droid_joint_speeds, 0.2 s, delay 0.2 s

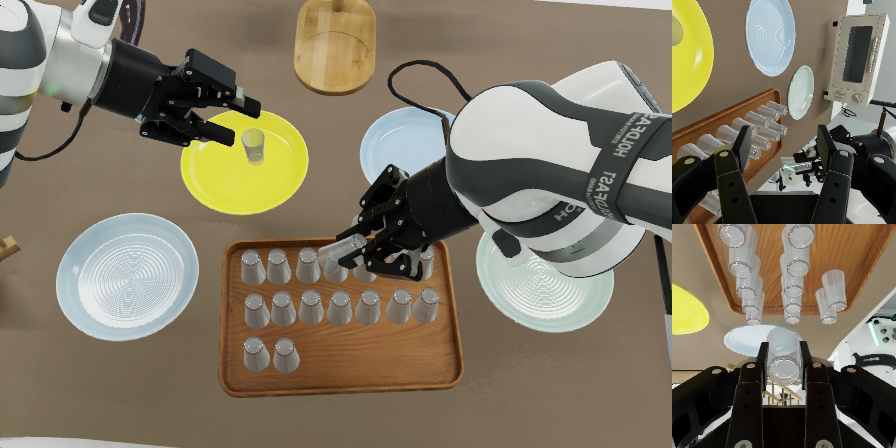R joints 34 -12 4 -143 62 138 76, 336 -7 161, -10 67 -73, -99 -12 2, 27. L joints -42 -11 24 -138 -69 127 26, 467 129 206, 6 -83 -55, 4 -55 84, 62. Camera -16 3 850, 49 1 -87, 6 -100 2

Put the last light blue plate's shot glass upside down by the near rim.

[-0.04, -0.05, 0.34, -0.04, -0.71, 0.03, 0.87, 1.00, 0.13, -0.11, -0.10, 0.03, 0.53, -0.01, -0.40, 0.29]
